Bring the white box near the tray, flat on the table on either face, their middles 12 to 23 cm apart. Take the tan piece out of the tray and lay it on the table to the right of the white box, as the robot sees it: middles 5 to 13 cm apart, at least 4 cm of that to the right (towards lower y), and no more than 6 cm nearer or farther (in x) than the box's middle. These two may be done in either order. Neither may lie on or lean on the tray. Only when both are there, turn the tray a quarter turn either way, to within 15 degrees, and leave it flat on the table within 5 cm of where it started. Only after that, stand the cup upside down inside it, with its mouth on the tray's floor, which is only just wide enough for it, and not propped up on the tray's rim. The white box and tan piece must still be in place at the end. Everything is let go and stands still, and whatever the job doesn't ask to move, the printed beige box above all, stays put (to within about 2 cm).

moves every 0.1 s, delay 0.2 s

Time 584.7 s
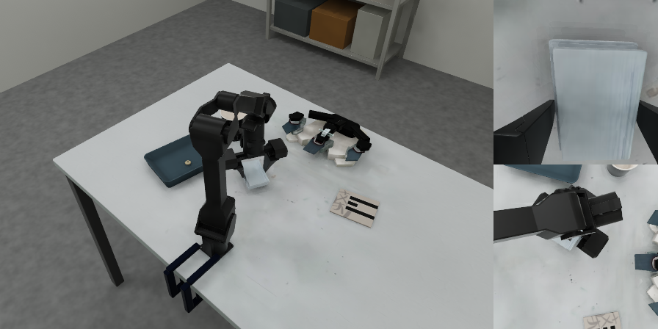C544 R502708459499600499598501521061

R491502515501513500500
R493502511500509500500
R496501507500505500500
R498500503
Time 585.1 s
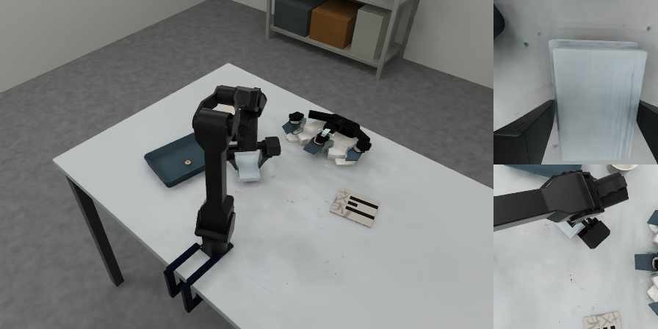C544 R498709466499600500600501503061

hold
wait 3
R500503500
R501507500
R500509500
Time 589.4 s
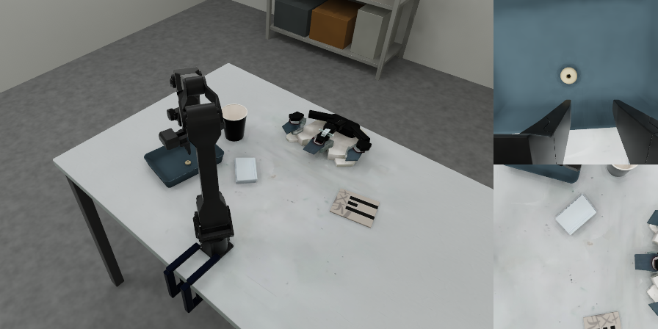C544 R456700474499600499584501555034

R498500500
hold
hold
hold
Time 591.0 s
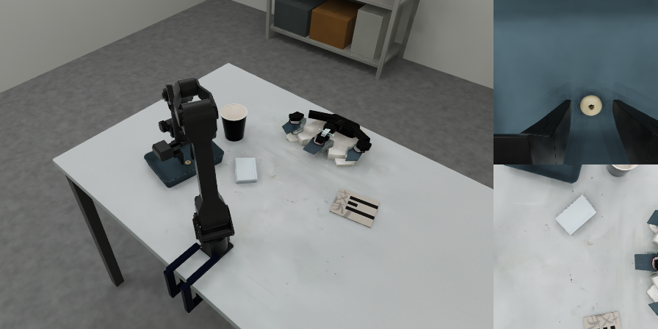C544 R454711474499600499583501556034

R500502499499500500495
R500501499499500500495
R500500500500500500492
R500500500500500500492
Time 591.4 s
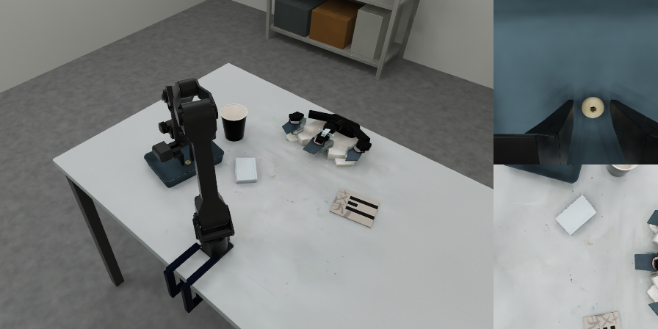C544 R454712474499600498583502556028

R500501499500500500492
R500500500500500500492
R500500500500500500495
R500500500500500500493
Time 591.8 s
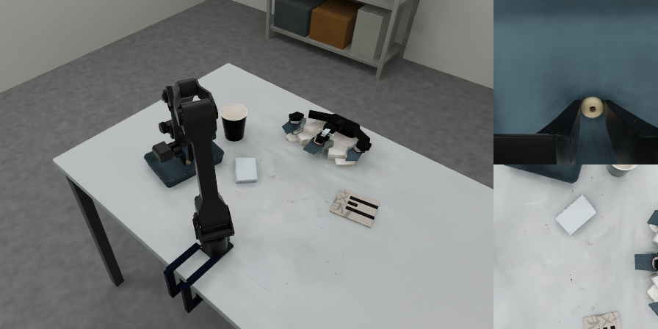C544 R454712474499600499583502556016

R500500500500500500495
R500501500500500500495
R500496500500500500506
R500491499
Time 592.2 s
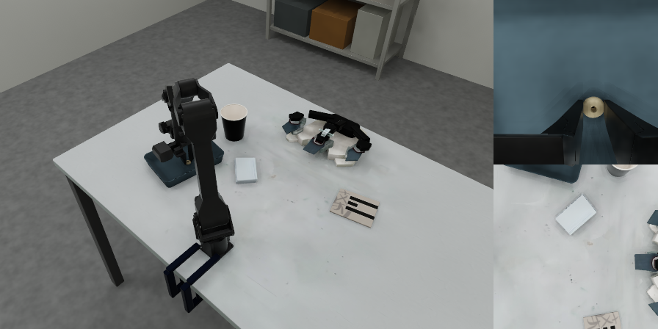C544 R454712474499600499583502556015

R500487499
R500486500
R500491500
R500491499
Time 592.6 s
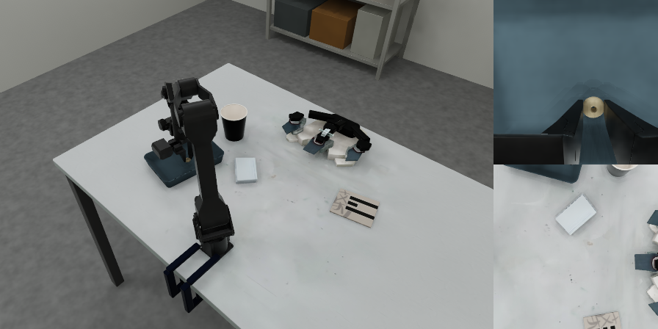C544 R454708474499600499583502556015

R500488499
R500491500
R500493500
R501491500
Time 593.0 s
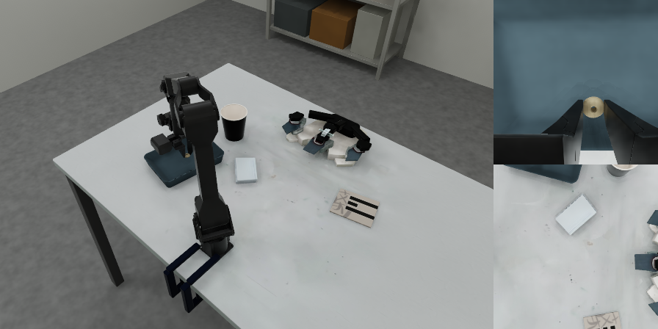C544 R454704474499600499583502556015

R500493500
R500498499
hold
hold
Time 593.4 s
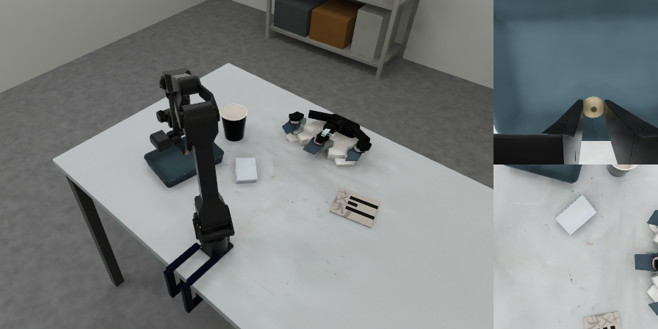C544 R454701474499600499583502556015

R504501500
R516501501500501500500
R532502502500502499500
R546503501500503499500
R557504497500503499500
R565504491500503500500
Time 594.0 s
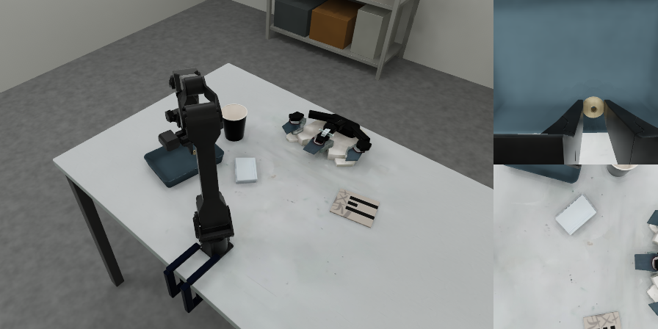C544 R464702475499600499584502554015

R568505484500504500500
R568506478500504500500
R564506471499504499500
R559506466499504499500
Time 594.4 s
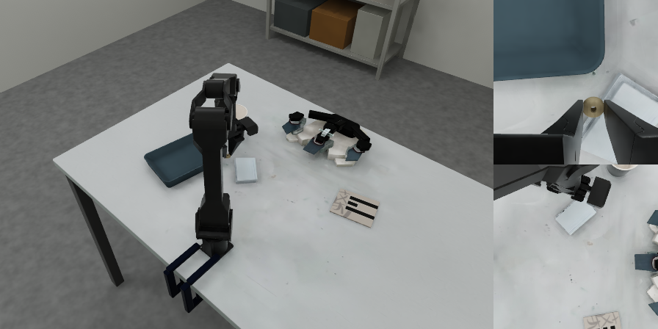C544 R491704469499600499587501549015

R551506464500503499500
R542506464500503500500
R531504468
R521503475500502500500
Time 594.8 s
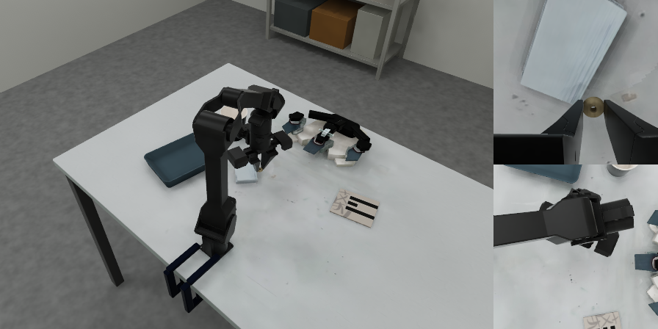C544 R512706456499600499589501545015

R512502485
R505501494
hold
hold
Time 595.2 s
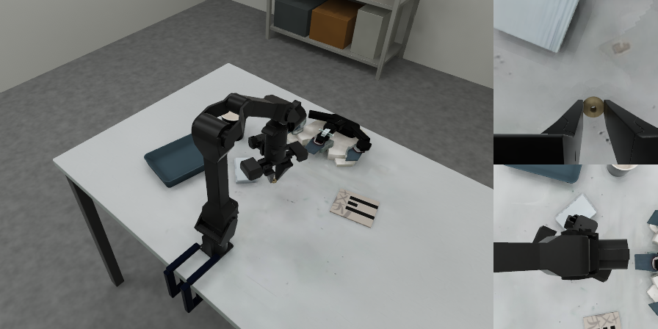C544 R518707449499600499590501543015

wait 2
R500505500
R500509500
R500511500
R500512500
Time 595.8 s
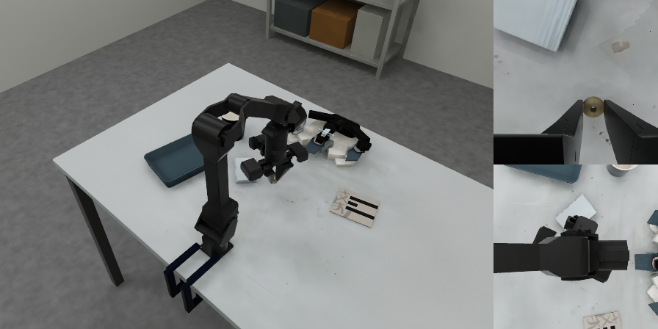C544 R518708449500600499590501543015

R500511500
R499507500
R499506500
R500507499
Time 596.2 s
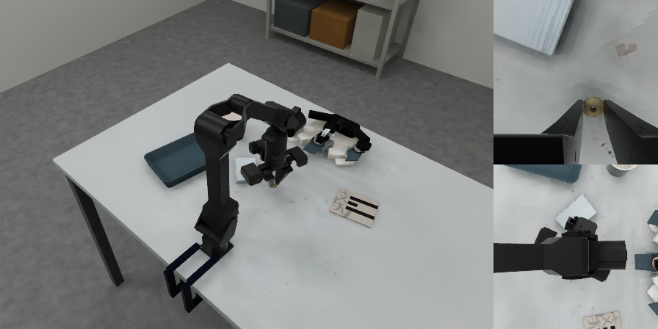C544 R518712449500600499590501543015

R500507499
R499505500
R499502500499500500521
R500501499499500500521
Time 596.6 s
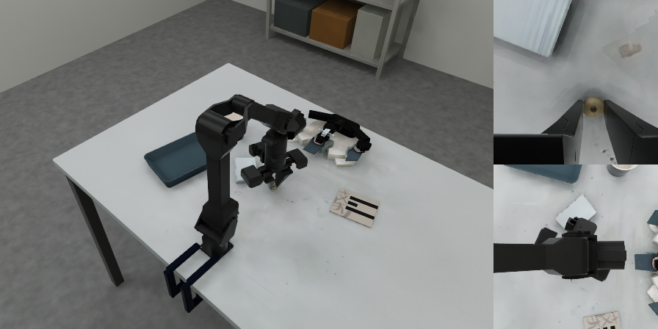C544 R518714449500600499590501543015

R500501500500500500512
hold
hold
hold
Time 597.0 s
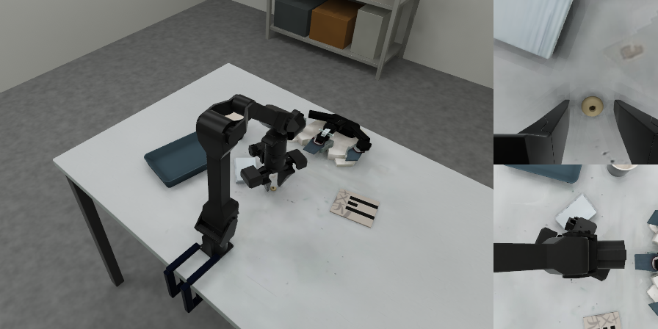C544 R518714449500600499590501543036

hold
R500497499
R500493499
R500490499
R500489500
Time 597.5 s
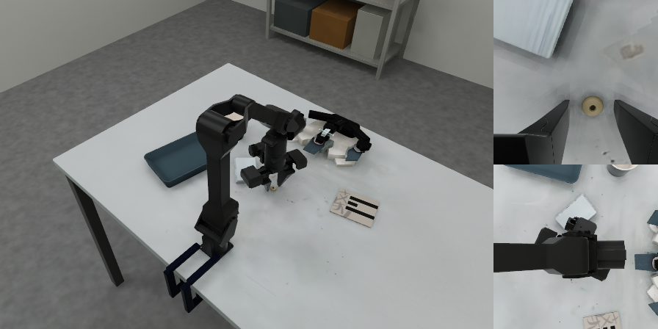C544 R518713449499600499590501543036

R500489500
R500490500
R500494501
hold
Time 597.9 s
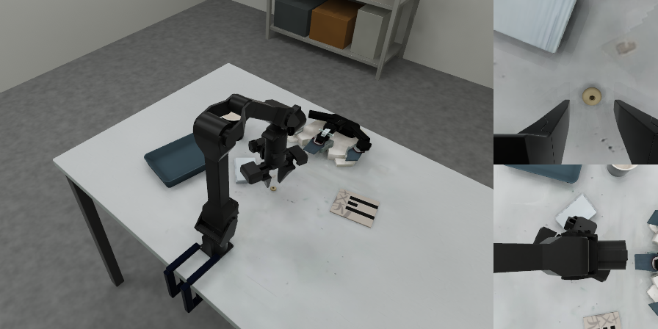C544 R518709449499600499590501543036

hold
hold
R498500502500498500500
R492498508500491500500
R483497516500481500500
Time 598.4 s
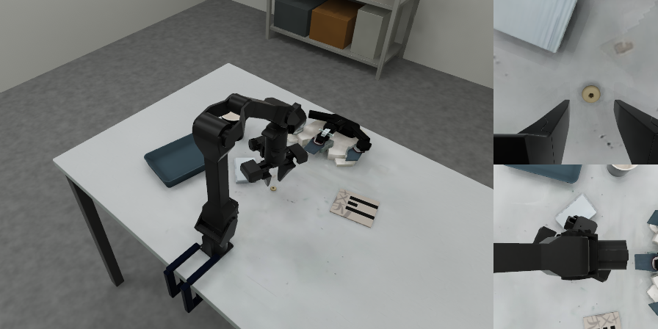C544 R518708449499600499590501544036

R473495521500471499500
R463494525500464499500
R455493526499458499500
R449492524499454500500
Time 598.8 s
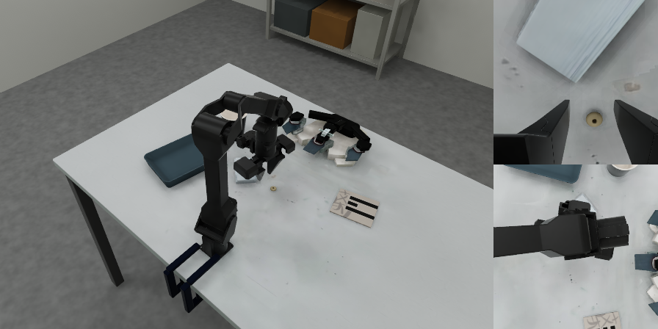C544 R508707457500600499568500573036

R444492520499452500500
R441491515500452500500
R441491510500453499500
R444492505500456499500
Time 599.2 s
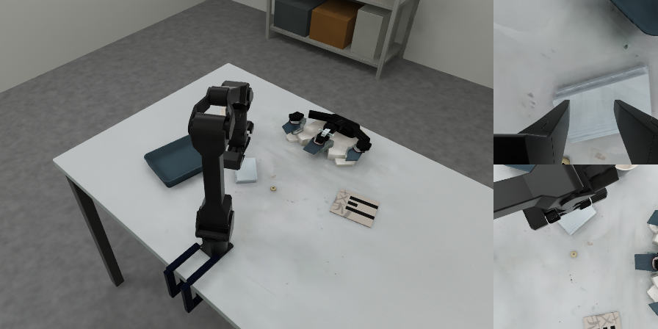C544 R487703465501600499509501600036

R449493500500461500500
R458495497500467500500
R468496496500475500500
R481497497500485500500
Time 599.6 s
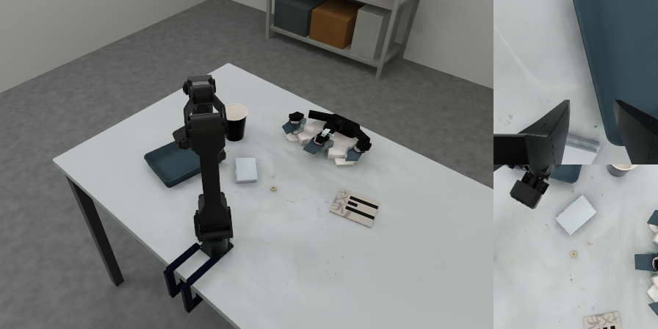C544 R466700466501600500455500589036

R493499499500494500500
hold
hold
hold
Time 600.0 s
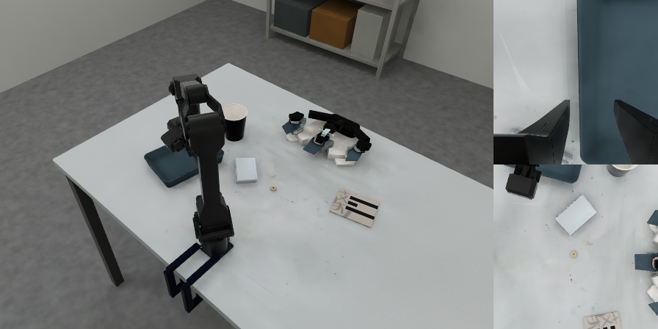C544 R462700466501600501444500583036

hold
R500510500
R501529500
R501534499
R500519499
R500505499
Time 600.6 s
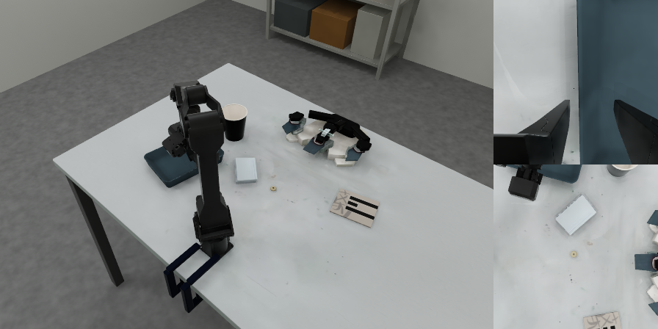C544 R462706466501600501444500583036

hold
hold
hold
hold
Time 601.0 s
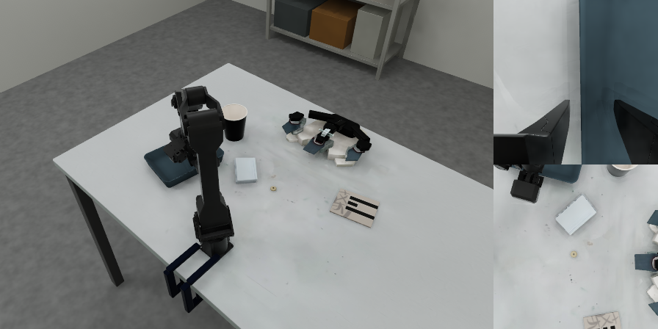C544 R462710465501600500444500583036

R500500500500500500492
R499499500500500500492
R500499501500500500485
R500500500500500500492
R500501499500500499488
R500501499500500500489
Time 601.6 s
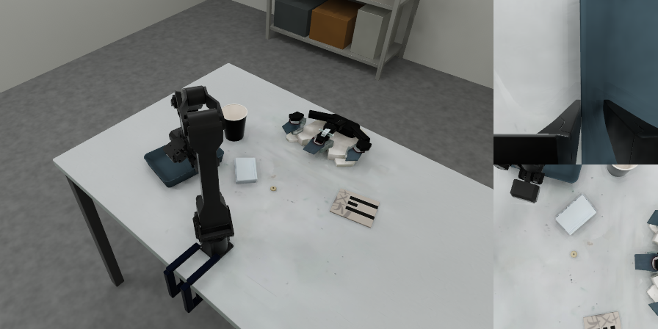C544 R462709466501600500444500583018

R500500500500500500489
R500501499499500500493
R500501500499500500493
R500498500499500500493
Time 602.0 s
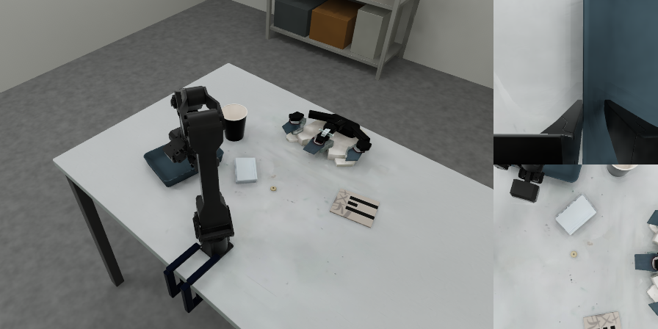C544 R462709466501600501444500583016

R501494500
R497495497500507500490
R494497495500514500490
R490500494499520500490
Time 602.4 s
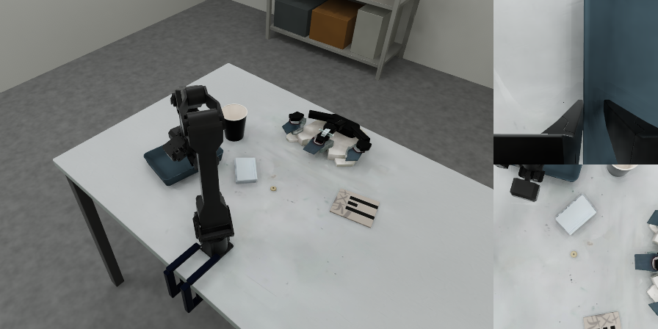C544 R461708466501600501445500584014

R490500495499521500490
R490500495500521501490
R490501496500521501490
R489500497499522500490
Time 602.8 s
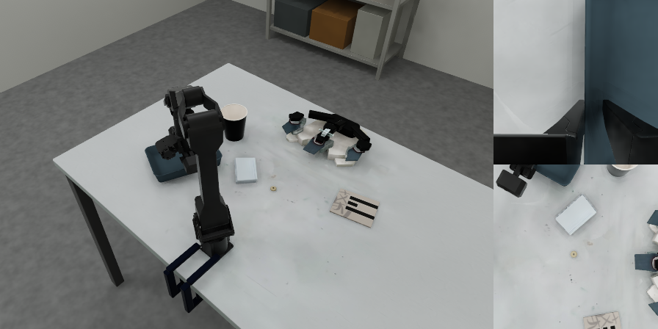C544 R457707463501600500471500596013

R488500498499522500490
R488500499500521501490
R489500499499521501490
R489501501499521500490
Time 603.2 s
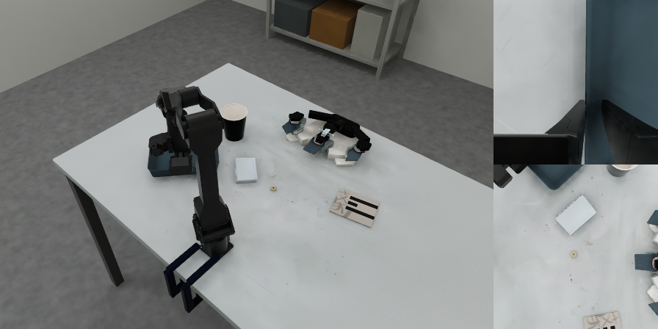C544 R452707462501600500500500600011

R488501501499521500490
R488501502500521500490
R489500503499521501490
R489500505499521501490
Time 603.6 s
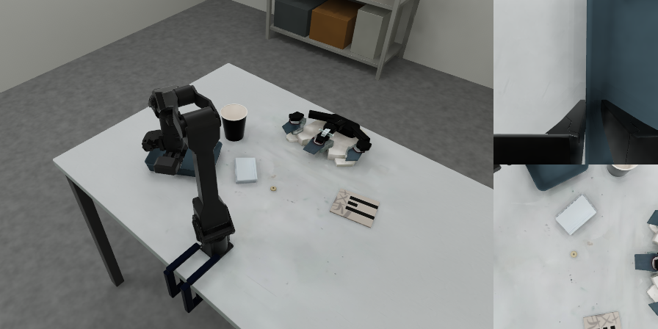C544 R447707463500600500529500596011

R489500505499521501490
R489501505499521500490
R490501506500521500490
R491501507500521500490
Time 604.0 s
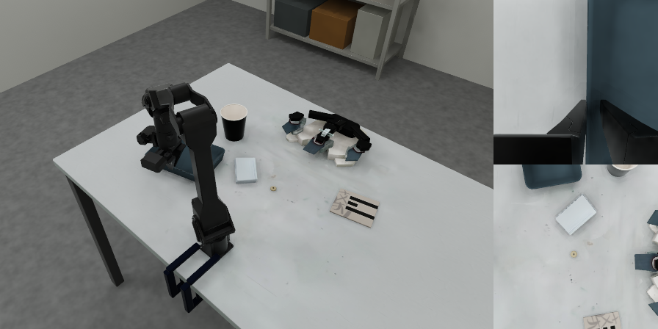C544 R444707464500600499552501585010

R492500507499520500491
R495500505499513501491
R496500505500511501491
R495501506500512500491
